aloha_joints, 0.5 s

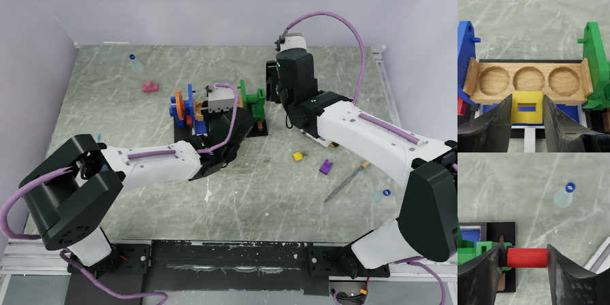R joints 28 99 66 0 21 9, 446 -133 158, 87 5 -50, 8 -100 5, 45. L joints -51 108 60 17 -54 -27, 384 32 118, 95 12 -30, 13 -99 2, 30. Camera 1 -1 720, 39 1 -92, 1 -100 0
[-0.897, 1.882, 1.041, 0.296, -0.942, -0.472, 0.34, 0.496, 1.725, 1.146, 0.005, 0.371, 0.161, 0.50]

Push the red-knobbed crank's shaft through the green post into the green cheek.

[-0.904, 1.905, 1.059, 0.306, -0.977, -0.506, 0.00, 0.492, 1.720, 1.128, 0.028, 0.293, 0.181, 0.00]
